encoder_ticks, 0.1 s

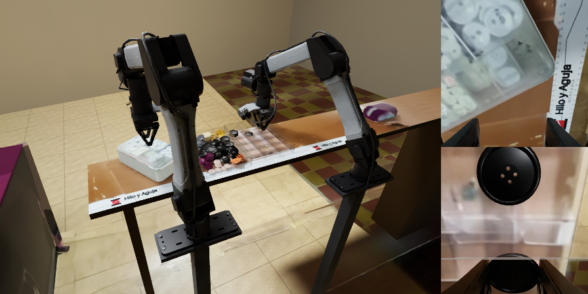R joints 18 127 98 -61 0 -72, 402 -142 30, 1 0 -100, 100 1 1, 35. L joints 10 98 83 -76 0 100, 300 327 142, -1 0 -100, -100 0 1, 47. Camera -449 403 578, 77 -33 -55, -39 -92 0
2257,3493,3164,1354,2051,1224,35,2159,3161,2994,1183,2046,3185,47

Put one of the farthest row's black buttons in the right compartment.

2261,3515,3171,1351,2048,1228,28,2159,3161,2994,1183,2046,3185,48
